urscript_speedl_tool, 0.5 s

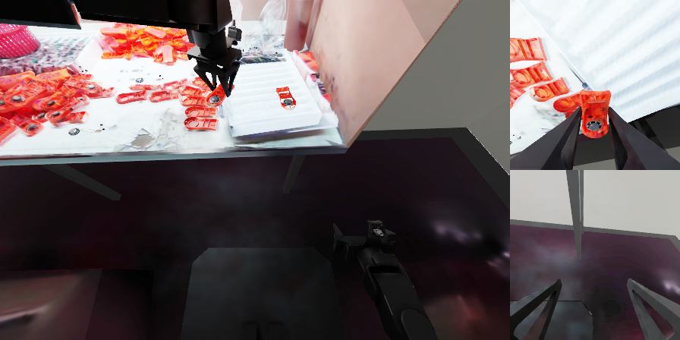R 285 520 105, 7 55 83, 99 -14 1, 99. L -89 277 400, -1 100 0, 90 1 -43, 40. Base. Camera 353, -1 87 50, 100 1 0

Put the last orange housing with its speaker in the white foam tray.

speedl(in_tool([0.000, 0.000, 0.000, 0.00, 0.00, 0.00]), a=5) # right
rq_move(3) # right
speedl(in_tool([0.079, 0.095, -0.010, 0.00, 0.03, -0.68]), a=5) # left
rq_move(205) # left
set_base([0.000, 0.000, 0.000])
